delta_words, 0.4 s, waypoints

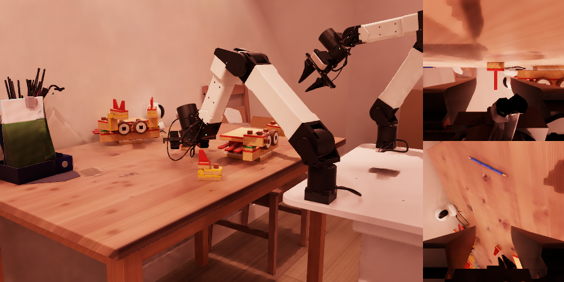R 350 117 1543, -62 71 33, 43 66 -62, 46. L -83 301 1373, -16 35 92, -99 0 -17, 53. Camera 334, 0 21 98, 100 0 0

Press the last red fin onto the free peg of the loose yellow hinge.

R left 1 down 1 tipaway 0 open 1 L left 2 down 6 away 2 tipaway 1 open 1
